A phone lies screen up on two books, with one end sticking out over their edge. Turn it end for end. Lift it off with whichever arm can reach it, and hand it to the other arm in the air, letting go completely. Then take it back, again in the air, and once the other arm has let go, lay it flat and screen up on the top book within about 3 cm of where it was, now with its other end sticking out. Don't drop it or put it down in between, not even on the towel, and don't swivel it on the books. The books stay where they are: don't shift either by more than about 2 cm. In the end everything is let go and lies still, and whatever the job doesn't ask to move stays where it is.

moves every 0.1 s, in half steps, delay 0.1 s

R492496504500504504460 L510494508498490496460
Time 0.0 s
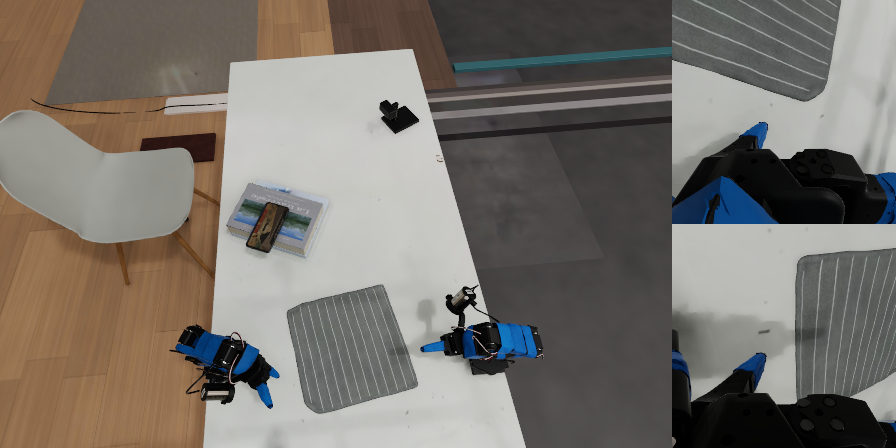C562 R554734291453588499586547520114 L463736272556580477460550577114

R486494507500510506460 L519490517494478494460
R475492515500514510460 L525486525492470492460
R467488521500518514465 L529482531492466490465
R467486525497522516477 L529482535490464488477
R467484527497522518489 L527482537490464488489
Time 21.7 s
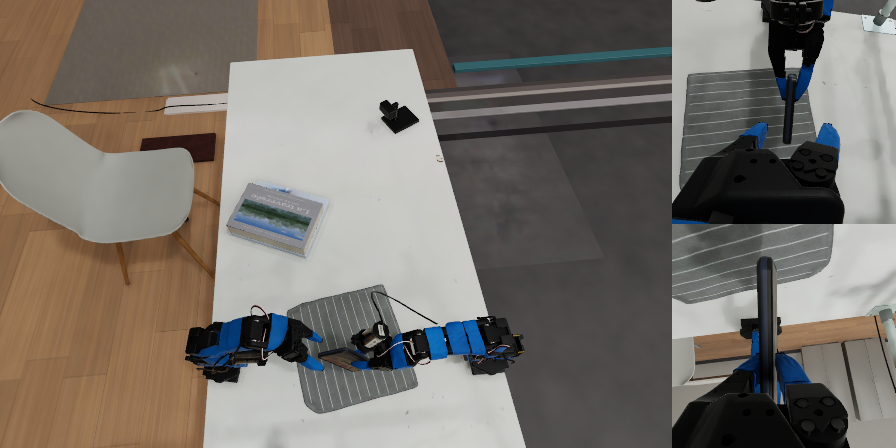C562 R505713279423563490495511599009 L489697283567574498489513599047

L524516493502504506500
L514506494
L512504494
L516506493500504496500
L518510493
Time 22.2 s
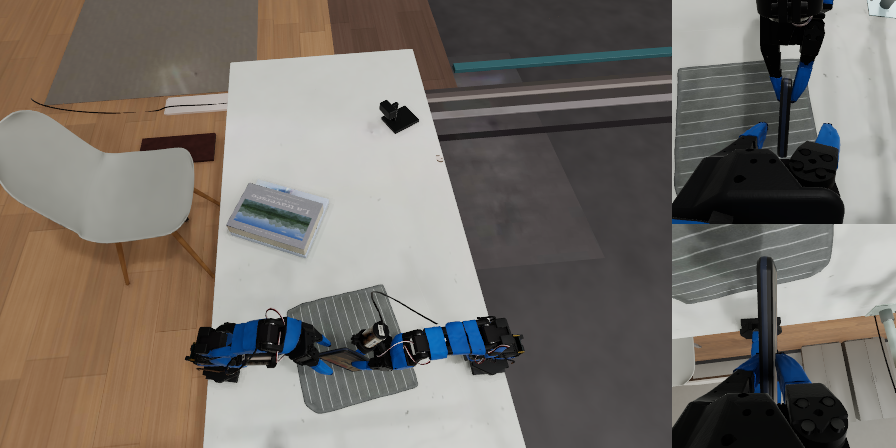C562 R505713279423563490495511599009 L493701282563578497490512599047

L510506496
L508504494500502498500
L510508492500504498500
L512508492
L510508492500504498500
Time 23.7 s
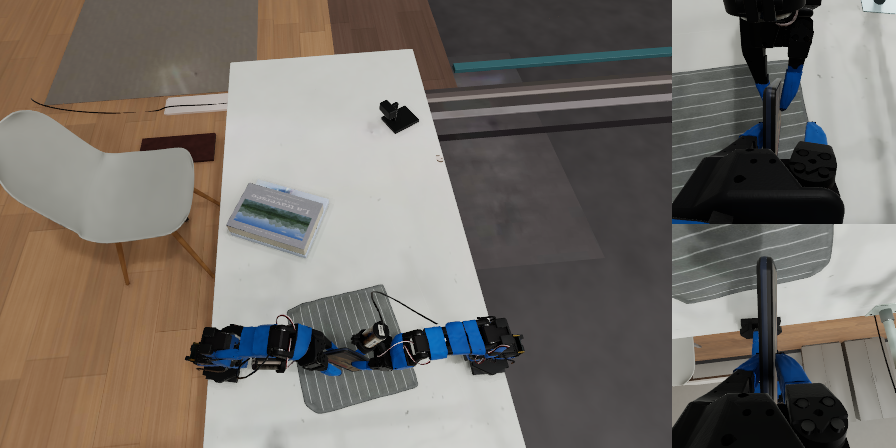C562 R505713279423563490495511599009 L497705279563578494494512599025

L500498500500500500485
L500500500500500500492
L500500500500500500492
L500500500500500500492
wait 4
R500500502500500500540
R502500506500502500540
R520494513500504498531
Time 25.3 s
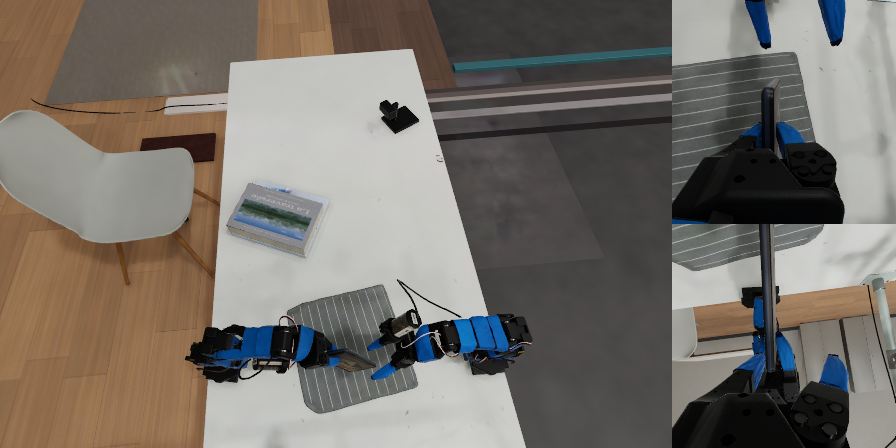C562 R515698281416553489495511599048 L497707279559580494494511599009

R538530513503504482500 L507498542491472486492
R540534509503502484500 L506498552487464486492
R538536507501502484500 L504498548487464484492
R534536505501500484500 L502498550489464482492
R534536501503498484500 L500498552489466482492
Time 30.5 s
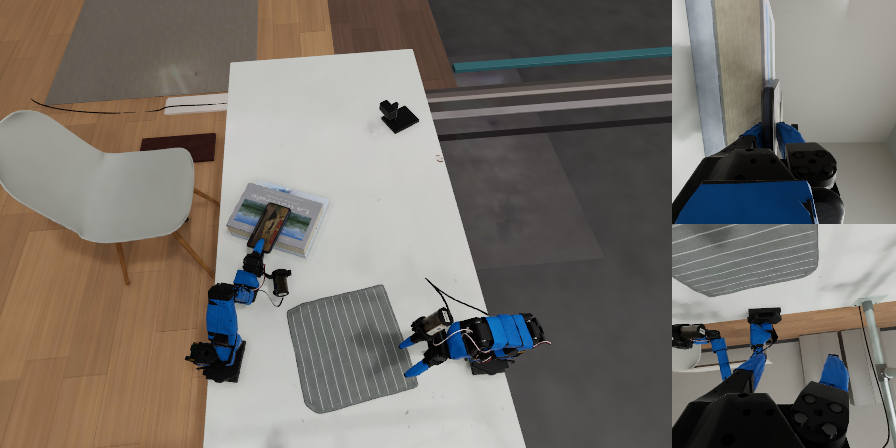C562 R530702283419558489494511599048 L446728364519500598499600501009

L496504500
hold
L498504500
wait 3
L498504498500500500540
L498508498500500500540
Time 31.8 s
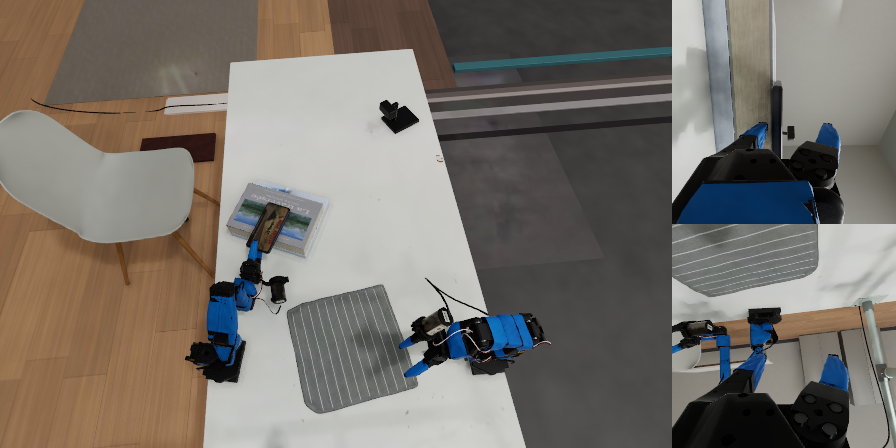C562 R530702283419558489494511599048 L443731359517498598501600502047

L499506468484502503500
L501504474488502504500
L503506480492502502500
L503504484492502502500
L501502482492502502500
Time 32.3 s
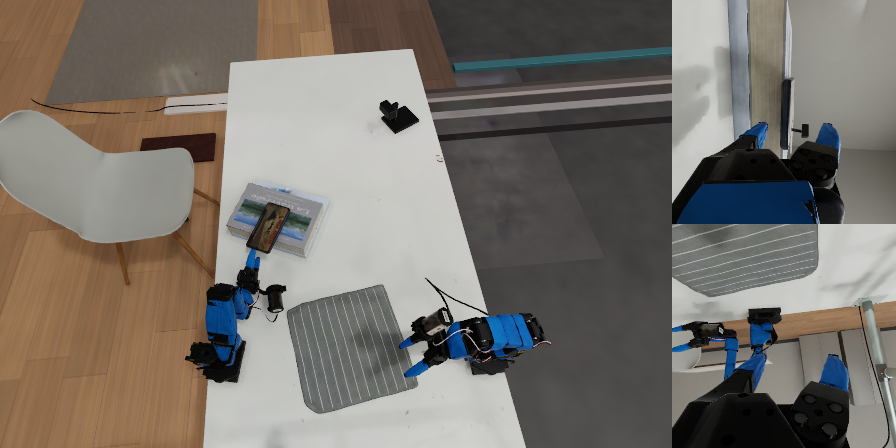C562 R530702283419558489494511599048 L442731353517507598499600493047

L501504480490502504500
L503504482490502504500
L503506482490502502500
L502508488490502502500
L502508492492502502500
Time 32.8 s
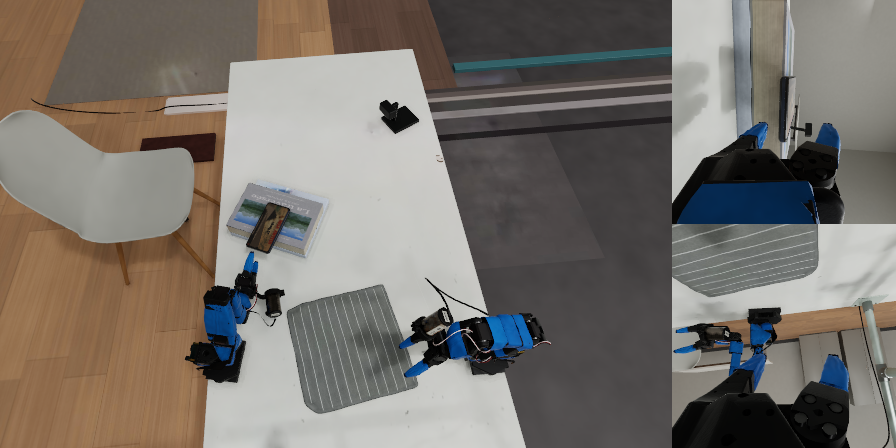C562 R530702283419558489494511599048 L442731350517511598499599489047

L504506494494502502500
L504506494
L502508494
L504508494
L504506498
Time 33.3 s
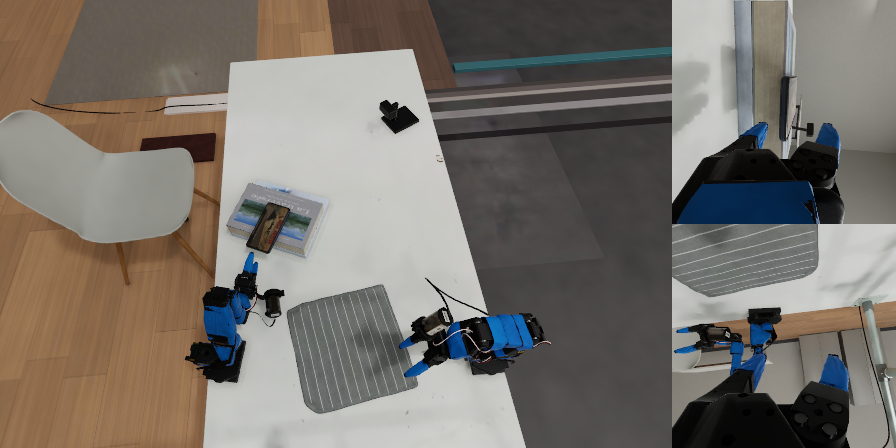C562 R530702283419558489494511599048 L442731349517512598498599488047

L502504498
hold
hold
hold
hold
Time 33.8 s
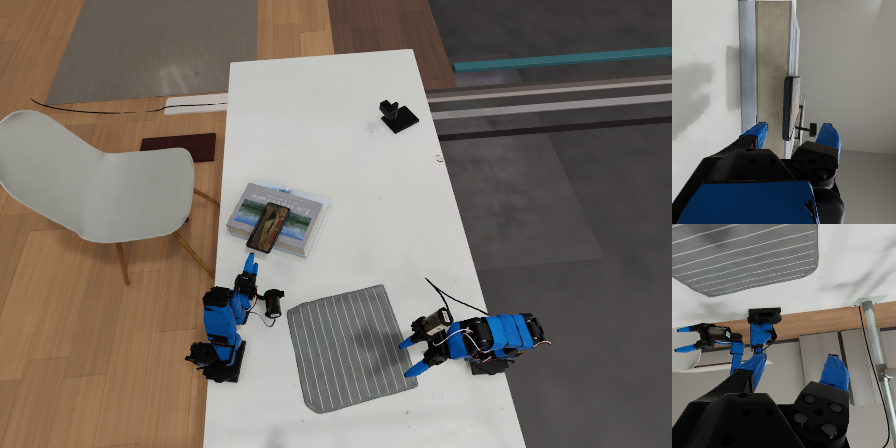C562 R530702283419558489494511599048 L442731349517514598498599486047

hold
hold
hold
hold
hold
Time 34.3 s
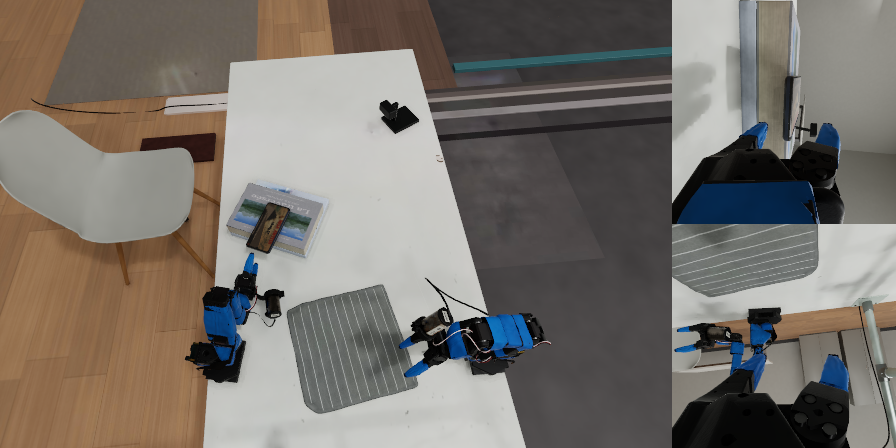C562 R530702283419558489494511599048 L442731349517514598498599486047

hold
hold
hold
hold
hold
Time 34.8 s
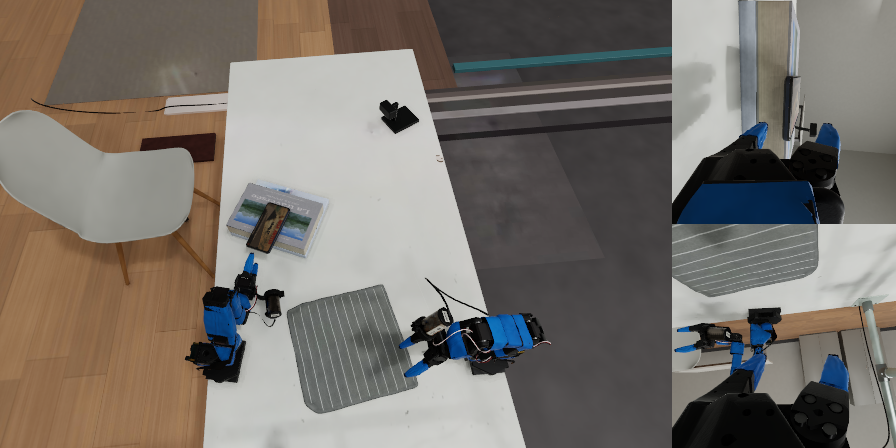C562 R530702283419558489494511599048 L442731349517514598498599486047

done
